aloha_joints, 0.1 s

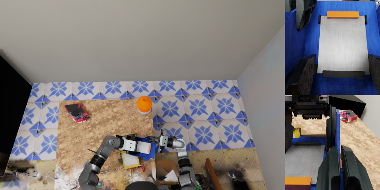R joints -38 -22 13 46 19 -30 70, 318 -34 127, 23 97 -11, 96 -21 21, 3. L joints -47 38 -40 20 -11 -5 -65, 285 7 98, -3 -80 -59, -96 20 -22, 57. Camera 73 13 1146, 44 -3 -90, -3 -100 2
[-0.827, 0.656, -0.700, 0.348, -0.185, -0.085, -1.136, 0.69, -0.661, -0.386, 0.220, 0.795, 0.330, -0.519, 1.228, 0.03]

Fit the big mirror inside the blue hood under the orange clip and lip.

[-0.823, 0.671, -0.688, 0.335, -0.202, -0.084, -1.148, 0.73, -0.674, -0.380, 0.217, 0.830, 0.333, -0.541, 1.246, 0.00]
